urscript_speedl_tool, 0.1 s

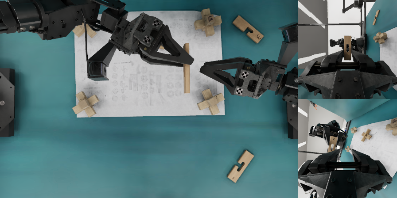R 123 509 78, -92 24 29, 33 90 28, 45. L 65 465 84, 86 0 -50, 0 100 0, 27. Camera 698, 0 100 2, 100 0 0

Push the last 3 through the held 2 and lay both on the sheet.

speedl(in_tool([0.061, 0.255, 0.023, -1.07, -0.43, -1.10]), a=5) # right
rq_move(63) # right
speedl(in_tool([0.000, 0.000, 0.000, 0.00, 0.00, 0.00]), a=5) # left
rq_move(255) # left
